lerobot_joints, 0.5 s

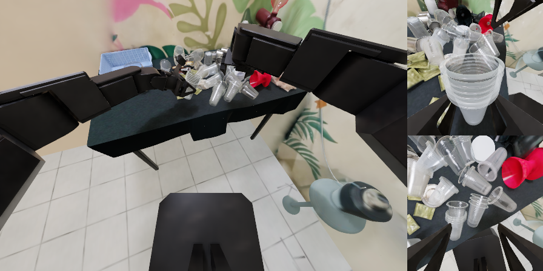R joints -76 15 81 -68 -76 -66 69, 726 -118 133, 34 -8 -94, -24 -97 0, 85. L joints 63 -32 -78 64 71 -28 -22, 697 80 83, 39 -75 -54, -85 -51 10, 53. Torso joints 133. Base. Camera 219 26 454, 51 -1 -86, 0 -100 1
{"right_j1.pos": -75.6, "right_j2.pos": 15.0, "right_j3.pos": 80.6, "right_j4.pos": -67.9, "right_j5.pos": -75.7, "right_j6.pos": -65.8, "right_j7.pos": 68.9, "right_grip.pos": 85, "left_j1.pos": 62.9, "left_j2.pos": -31.7, "left_j3.pos": -77.7, "left_j4.pos": 64.0, "left_j5.pos": 70.7, "left_j6.pos": -27.7, "left_j7.pos": -22.2, "left_grip.pos": 53, "t1.pos": 132.5, "forward.pos": 0.0, "left.pos": 0.0, "turn_left.pos": 0.0}

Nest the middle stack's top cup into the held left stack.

{"right_j1.pos": -75.6, "right_j2.pos": 3.9, "right_j3.pos": 79.6, "right_j4.pos": -52.1, "right_j5.pos": -75.7, "right_j6.pos": -68.7, "right_j7.pos": 67.2, "right_grip.pos": 79, "left_j1.pos": 59.9, "left_j2.pos": -32.6, "left_j3.pos": -74.3, "left_j4.pos": 55.5, "left_j5.pos": 60.8, "left_j6.pos": -43.5, "left_j7.pos": -0.6, "left_grip.pos": 46, "t1.pos": 132.5, "forward.pos": 0.0, "left.pos": 0.0, "turn_left.pos": 0.0}
